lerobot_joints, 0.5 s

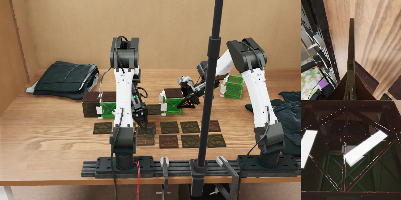R joints 21 130 79 -16 -56 -62, 385 34 41, -6 85 -53, 100 8 0, 77. L joints -3 123 70 -86 22 -92, 181 180 52, -71 -34 -61, 65 0 -76, 6. Camera -862 171 862, 84 -1 -54, -1 -100 0
{"right_j1.pos": 20.6, "right_j2.pos": 129.6, "right_j3.pos": 79.1, "right_j4.pos": -15.9, "right_j5.pos": -55.6, "right_j6.pos": -62.3, "right_grip.pos": 84, "left_j1.pos": -3.1, "left_j2.pos": 123.0, "left_j3.pos": 69.5, "left_j4.pos": -85.7, "left_j5.pos": 21.8, "left_j6.pos": -92.0, "left_grip.pos": 6}

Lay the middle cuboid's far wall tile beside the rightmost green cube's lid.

{"right_j1.pos": 20.2, "right_j2.pos": 129.5, "right_j3.pos": 79.1, "right_j4.pos": -16.3, "right_j5.pos": -55.5, "right_j6.pos": -62.6, "right_grip.pos": 72, "left_j1.pos": -3.1, "left_j2.pos": 125.6, "left_j3.pos": 69.5, "left_j4.pos": -85.6, "left_j5.pos": 21.8, "left_j6.pos": -91.9, "left_grip.pos": 0}
